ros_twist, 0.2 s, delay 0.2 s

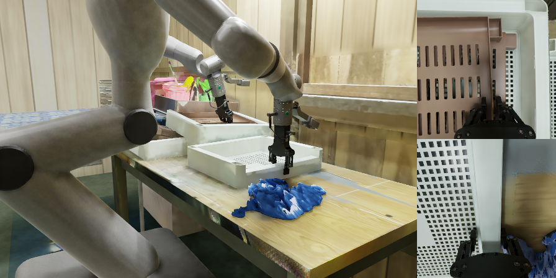R 391 -230 34, -1 1 -100, 5 -100 -1, 45. L 437 148 116, 35 11 -93, 8 -99 -9, 18. Camera -290 -981 324, 48 85 -20, 87 -49 -1

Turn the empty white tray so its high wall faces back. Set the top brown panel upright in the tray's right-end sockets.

right_twist: {linear: {x: -0.002, y: -0.001, z: 0.000}, angular: {x: -0.01, y: 0.02, z: -0.01}}
right_gripper: {position: 0.000}
left_twist: {linear: {x: 0.000, y: 0.000, z: 0.000}, angular: {x: 0.00, y: 0.00, z: 0.00}}
left_gripper: {position: 0.000}
